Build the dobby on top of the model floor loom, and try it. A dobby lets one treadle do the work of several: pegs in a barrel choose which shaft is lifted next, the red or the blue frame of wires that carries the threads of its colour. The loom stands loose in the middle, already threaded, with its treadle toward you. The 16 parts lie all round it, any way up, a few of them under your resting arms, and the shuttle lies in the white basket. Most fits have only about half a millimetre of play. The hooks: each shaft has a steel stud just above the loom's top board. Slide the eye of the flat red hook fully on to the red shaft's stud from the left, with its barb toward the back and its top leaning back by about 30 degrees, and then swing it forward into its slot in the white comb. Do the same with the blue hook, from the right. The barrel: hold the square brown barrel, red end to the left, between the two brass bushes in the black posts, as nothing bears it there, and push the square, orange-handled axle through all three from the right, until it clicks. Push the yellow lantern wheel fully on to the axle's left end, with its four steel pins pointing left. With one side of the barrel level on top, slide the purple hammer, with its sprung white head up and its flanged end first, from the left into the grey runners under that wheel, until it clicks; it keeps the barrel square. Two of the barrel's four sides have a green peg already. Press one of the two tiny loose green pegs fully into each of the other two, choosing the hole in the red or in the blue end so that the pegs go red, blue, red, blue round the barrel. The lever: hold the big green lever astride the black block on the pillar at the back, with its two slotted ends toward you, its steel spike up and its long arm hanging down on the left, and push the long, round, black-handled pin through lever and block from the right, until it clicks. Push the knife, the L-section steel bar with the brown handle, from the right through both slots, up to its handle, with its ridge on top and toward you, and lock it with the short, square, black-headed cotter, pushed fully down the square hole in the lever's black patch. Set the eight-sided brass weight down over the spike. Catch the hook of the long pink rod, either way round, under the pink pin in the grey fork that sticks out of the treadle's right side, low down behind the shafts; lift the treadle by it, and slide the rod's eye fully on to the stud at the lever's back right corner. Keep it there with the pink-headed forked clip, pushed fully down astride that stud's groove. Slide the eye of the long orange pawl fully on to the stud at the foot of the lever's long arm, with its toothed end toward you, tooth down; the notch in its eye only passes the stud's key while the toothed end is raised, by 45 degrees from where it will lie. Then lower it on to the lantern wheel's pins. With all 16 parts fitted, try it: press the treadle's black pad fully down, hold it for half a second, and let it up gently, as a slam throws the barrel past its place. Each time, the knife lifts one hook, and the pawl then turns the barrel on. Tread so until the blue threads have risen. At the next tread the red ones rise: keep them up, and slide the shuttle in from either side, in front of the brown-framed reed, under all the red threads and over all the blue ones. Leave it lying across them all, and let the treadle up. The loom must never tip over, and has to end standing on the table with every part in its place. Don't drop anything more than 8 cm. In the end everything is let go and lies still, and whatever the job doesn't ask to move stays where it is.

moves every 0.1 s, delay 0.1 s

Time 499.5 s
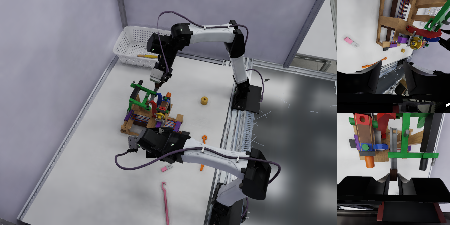C555 R486714435465584459407475528020 L496720374482570569498430571060

R498500496
R499500498
R499500498
R498500497
R498500496
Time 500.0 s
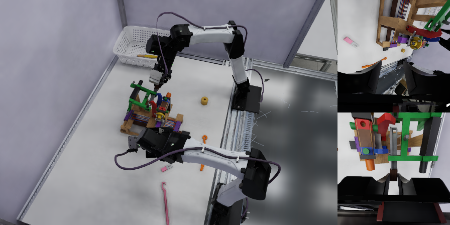C555 R485714433465584459407475528020 L496720374482570569498430571060

R498500497
hold
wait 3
R499500499
hold
R499500498
